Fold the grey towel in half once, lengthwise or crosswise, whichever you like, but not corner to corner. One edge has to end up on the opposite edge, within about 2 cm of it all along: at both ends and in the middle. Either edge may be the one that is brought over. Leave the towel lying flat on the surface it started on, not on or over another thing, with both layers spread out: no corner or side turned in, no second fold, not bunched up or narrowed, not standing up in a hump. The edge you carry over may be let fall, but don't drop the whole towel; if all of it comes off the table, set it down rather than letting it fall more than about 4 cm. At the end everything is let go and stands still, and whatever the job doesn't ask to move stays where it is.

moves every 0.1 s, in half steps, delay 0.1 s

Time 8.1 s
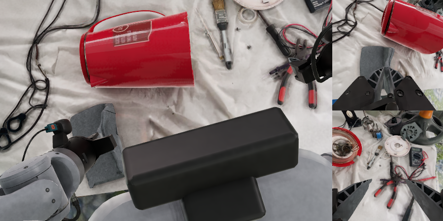C579 R572711323475583549587497549078e630596267 L466724279521587545590465527009e401625208

L474514491497496497491
L472516490497496497491
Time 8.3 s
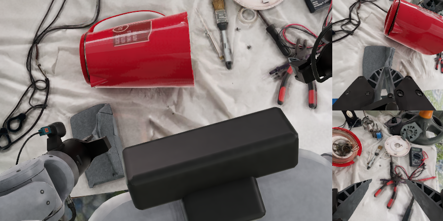C579 R572711323475583549587497549078e630596267 L464725279522587545588463529009e401624208

L474516491497494497491
L472518490497494497491
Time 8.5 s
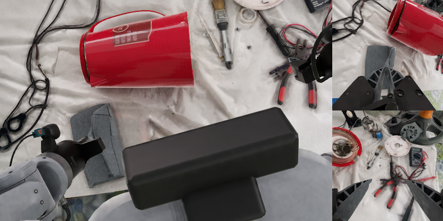C579 R572711323475583549587497549078e630596267 L462726278522587545588462530009e400622208

L481512493
L479514493498498499491
